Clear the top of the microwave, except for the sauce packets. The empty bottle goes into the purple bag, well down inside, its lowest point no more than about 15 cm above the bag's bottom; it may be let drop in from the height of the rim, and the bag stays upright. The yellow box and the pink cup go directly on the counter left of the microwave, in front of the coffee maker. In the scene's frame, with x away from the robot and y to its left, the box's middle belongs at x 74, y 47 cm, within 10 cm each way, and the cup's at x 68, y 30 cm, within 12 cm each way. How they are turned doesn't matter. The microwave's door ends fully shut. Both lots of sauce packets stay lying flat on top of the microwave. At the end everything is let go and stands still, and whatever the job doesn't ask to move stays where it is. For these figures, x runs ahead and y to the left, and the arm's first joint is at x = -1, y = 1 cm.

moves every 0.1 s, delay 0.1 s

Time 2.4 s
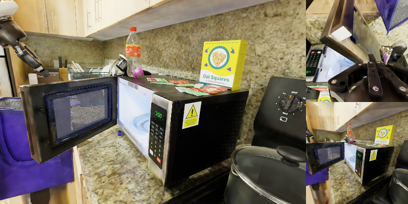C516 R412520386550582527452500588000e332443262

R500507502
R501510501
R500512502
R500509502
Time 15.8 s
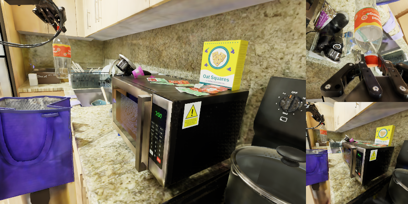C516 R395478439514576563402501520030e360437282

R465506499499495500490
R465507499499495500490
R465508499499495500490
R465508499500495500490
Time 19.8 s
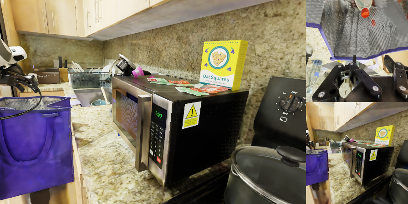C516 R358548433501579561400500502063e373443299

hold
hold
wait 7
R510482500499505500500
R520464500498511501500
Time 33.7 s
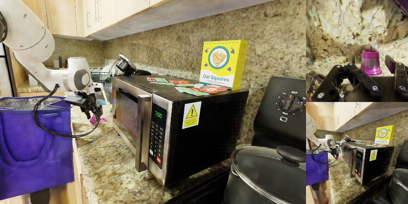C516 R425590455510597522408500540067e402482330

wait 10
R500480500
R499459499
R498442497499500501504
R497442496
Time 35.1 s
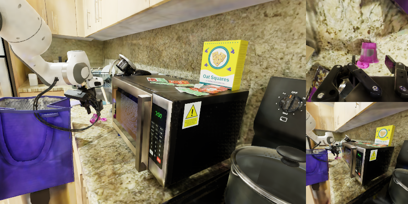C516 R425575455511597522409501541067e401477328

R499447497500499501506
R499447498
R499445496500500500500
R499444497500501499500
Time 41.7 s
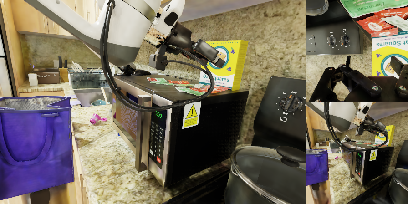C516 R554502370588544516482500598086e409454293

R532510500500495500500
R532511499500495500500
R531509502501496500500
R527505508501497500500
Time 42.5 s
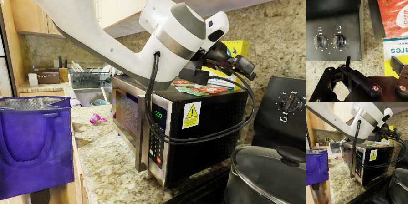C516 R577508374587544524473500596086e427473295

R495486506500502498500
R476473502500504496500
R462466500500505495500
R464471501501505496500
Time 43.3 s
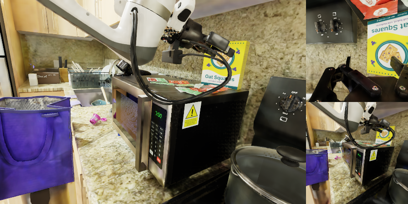C516 R560492381592535517481501598085e414461299

R477494521501504496500
R481494521501504495500
R483494523501505495500
R490498527501505495500
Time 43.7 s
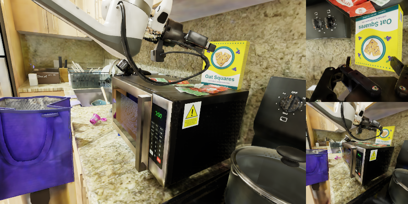C516 R549489391595527511488501599085e408459305

R498499525500504495500
R505501519500503496500
R504500509500502498500
R502498509501502498500e500509511
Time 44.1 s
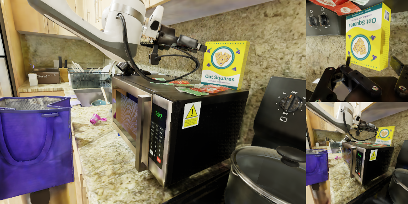C516 R549489400597522507493501600085e408464311

R503500509
R504502512500501498500
R504501508
R504499506500501498500
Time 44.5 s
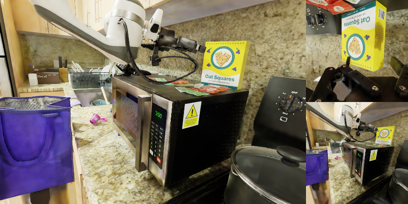C516 R550489403598521506494501600085e408467314

R503500507
R503502508500502499500
R503501507
R501499504
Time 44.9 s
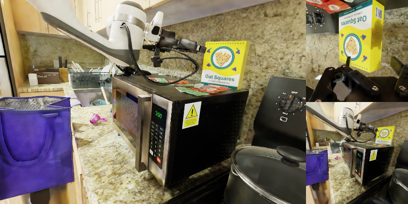C516 R551489406598519504496501600085e410470316

hold
hold
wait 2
R513502499500502499500
R523504499500503499500
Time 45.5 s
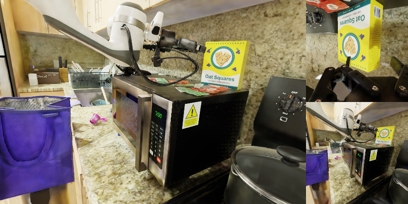C516 R552489406598518503497501600085e412473317

R521505501
R517502502
R514496501
R516498500
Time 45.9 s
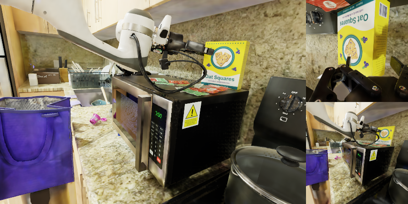C516 R560490406598518501498501600085e417482318

R514503499
R508500499
R506497498
R507499498
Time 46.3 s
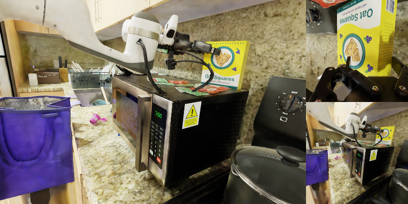C516 R564490405598518501499501600085e421488318

R507501498
R507501497
R506500498
R503500500501500500460
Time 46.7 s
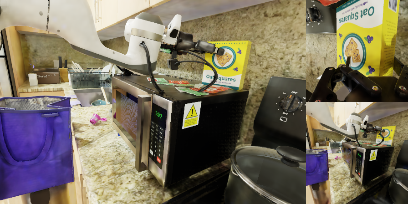C516 R567490403598518501498501600085e423491318

R501501501501500500460
R500501501500500500460
R500500500500500500460
R500501500500500500460
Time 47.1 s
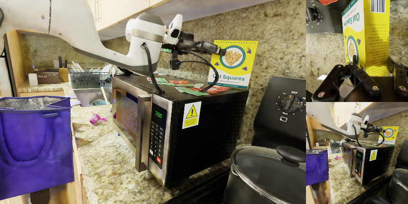C516 R567490403598518501499500600058e423493318

R499501501500500500460
R499501501500500500460
R500501501500500500460
R500501501500500500460
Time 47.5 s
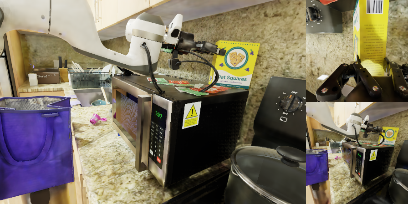C516 R567490403598518501499500600048e423493318

hold
hold
hold
hold
hold
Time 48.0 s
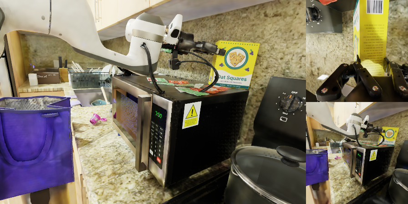C516 R567490403598518501499500600048e423492318

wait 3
R495492500
R490483501
R480475501
R475471499
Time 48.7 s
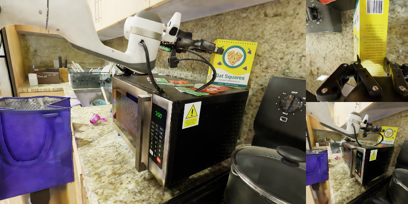C516 R564486405598519502498500600048e421488318

R484484496
R496493496
R504498496
R503494499
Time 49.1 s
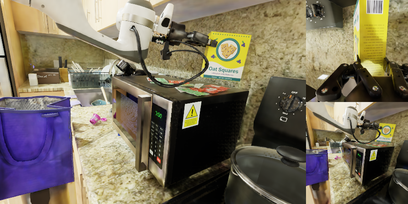C516 R559484404598520501499501600048e416479317

R500490499
R500492498
R500496498
hold
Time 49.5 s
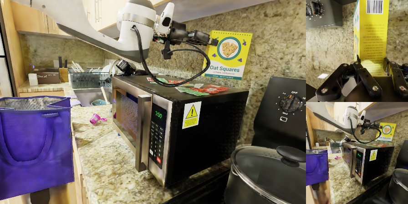C516 R560482404598518501499500600047e417479317

hold
hold
hold
hold
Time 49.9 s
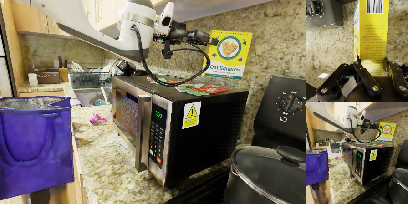C516 R560482404598518501499500600047e416478317

hold
R485499500501501501490
R470498500501501502490
R461496499501502503490
R462496497502502503490
R467499497502502502490
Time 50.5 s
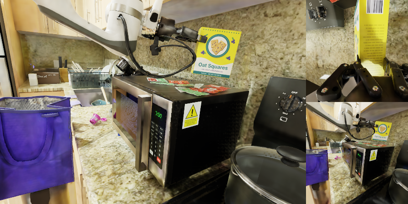C516 R546480404598521500501498600047e407466314

R466500498501501502490
R464497498501502502490
R464497499501502503490
R465498499501502502490
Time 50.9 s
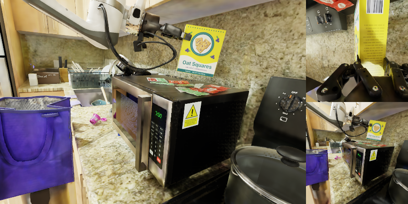C516 R534479403597524498503496600047e398458311

R465498500502502503490
R465498500502502503490
R465497502502502504490
R464498504503503505490
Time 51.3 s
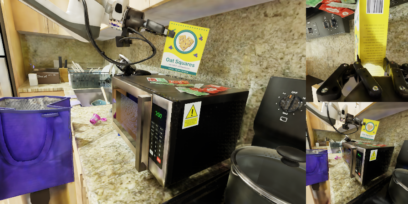C516 R519478403596527497505493600047e391451307

R465499505504503505490
R465498506504503505490
R466499507504504506490
R466498509504504507490
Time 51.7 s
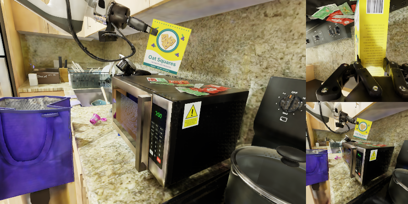C516 R505477405594534494511488599047e385448305

R466497511504504507490
R466497511504504507490
R467498510505505508490
R467498511505505507490
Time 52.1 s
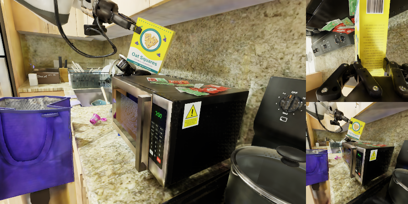C516 R490476409590544491518482597047e382448305

R467498512504504507490
R466499513504504507490
R467499512505504508490
R467498511505505508490
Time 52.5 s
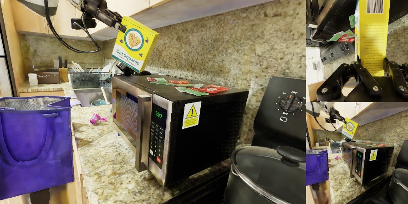C516 R476475413584553489526477594047e379448308

R467498512505504508490
R466498513504504507490
R466499513505504507490
R466499512505505507490
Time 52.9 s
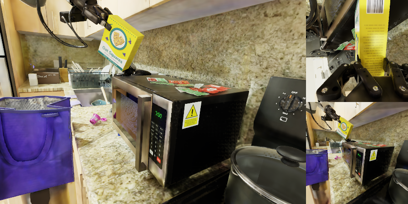C516 R462473417578562488535473590047e377450311

R467499512505504508490
R467501513505504508490
R467505514505504508490
R469510515505505508490
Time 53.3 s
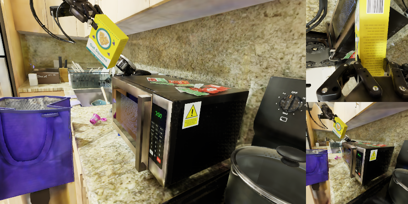C516 R447474422569571489545470584046e375454317

R469514516506505509490
R473518517506505509490
R476520517506505509490
R478524517506505509490
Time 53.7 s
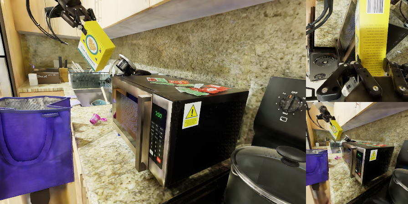C516 R436479427560579490554469578046e375458322

R478526517506504509490
R479526516506504508490
R480526517506504508490
R480527517506504509490
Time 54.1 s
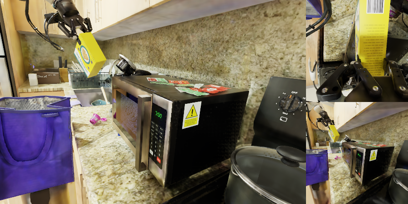C516 R427490434551586493563469571046e375462326

R481526517506504509490
R480526517506504509490
R479527517506504509490
R480527517506504509490
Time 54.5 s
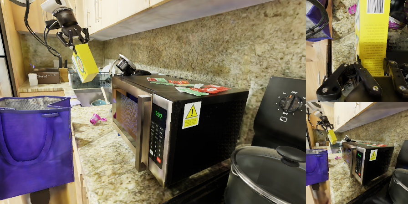C516 R418502441538592498573471562046e376464328

R482526517506504508490
R483527518506504508490
R483529518506504508490
R487529518506504508490
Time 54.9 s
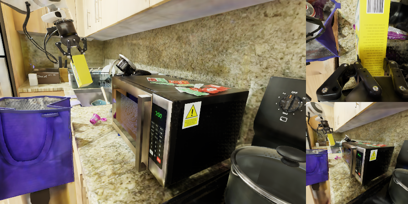C516 R411513448528596503580475555046e377466329

R489529518505504507490
R490529519505503507490
R492531520505503507490
R496530520505503507490e501512509
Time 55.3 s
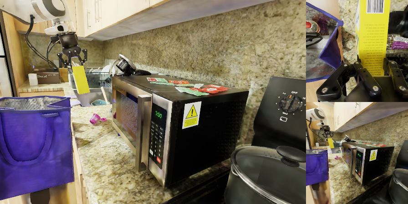C516 R408524454521597508584478549046e378469331

R498529518504503506490e500514510
R496529520504502505490
R495530520504502505490
R498530519505503506490
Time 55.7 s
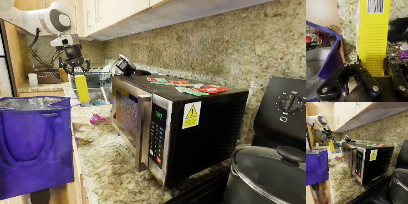C516 R407537461515598512588482544046e379475335

R499530518504502506490
R498530517503501505490
R498531517503501504490
R498531516503501503490
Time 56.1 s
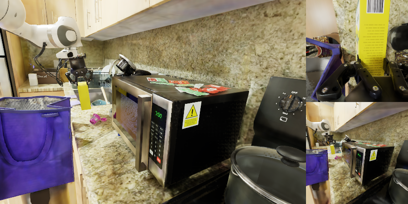C516 R407550468509598516591485540046e381482339

R498527512502501503490
R498517509
R499513508e495515507
R499512506e495513506
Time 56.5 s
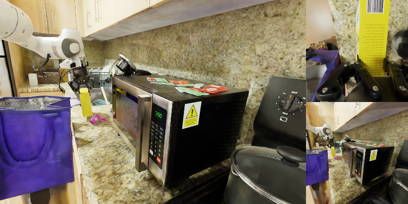C516 R407561472507598518592487538046e381491342

R498514506
R500513506
R502508504
R500505503
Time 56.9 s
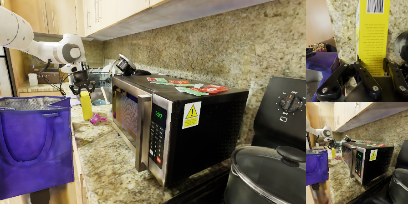C516 R407566473507598518592487538046e380495344

R499505502
R499507502
R499507502
R499509502
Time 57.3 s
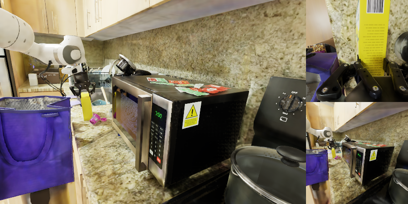C516 R407567474507598518592487538046e381496344

R499508501
R499508501
R499507501
R499507501
